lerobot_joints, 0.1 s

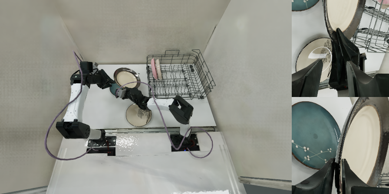R joints 58 109 69 27 13 -47, 350 133 190, 69 69 -20, 57 -35 74, 9. L joints -2 80 89 -59 24 -38, 325 210 290, 58 -42 -70, 26 -72 64, 34. Camera -182 2 952, 51 -3 -86, -3 -100 2
{"right_j1.pos": 57.7, "right_j2.pos": 108.6, "right_j3.pos": 69.5, "right_j4.pos": 27.5, "right_j5.pos": 12.7, "right_j6.pos": -47.1, "right_grip.pos": 11, "left_j1.pos": -1.6, "left_j2.pos": 79.8, "left_j3.pos": 89.1, "left_j4.pos": -59.1, "left_j5.pos": 23.7, "left_j6.pos": -38.3, "left_grip.pos": 42}

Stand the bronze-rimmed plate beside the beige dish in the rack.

{"right_j1.pos": 53.6, "right_j2.pos": 103.6, "right_j3.pos": 77.5, "right_j4.pos": 17.8, "right_j5.pos": 9.8, "right_j6.pos": -45.9, "right_grip.pos": 0, "left_j1.pos": 0.1, "left_j2.pos": 78.0, "left_j3.pos": 83.2, "left_j4.pos": -61.2, "left_j5.pos": 27.9, "left_j6.pos": -34.7, "left_grip.pos": 41}
